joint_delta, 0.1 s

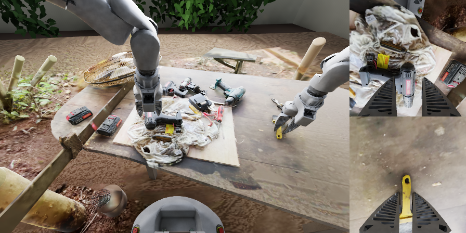R joints 71 -61 -154 -72 -26 51 32, 491 -501 19, 8 -4 -100, 45 89 0, 30. L joints -82 27 141 -113 -4 -10 -54, 499 134 123, 22 12 -97, -16 98 8, 67. Base. Head 0 46. Camera 47 24 559, 70 0 -71, 0 -100 0

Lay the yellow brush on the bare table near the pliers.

R494505502508500500497514 L500500500500500500500501 B500500500
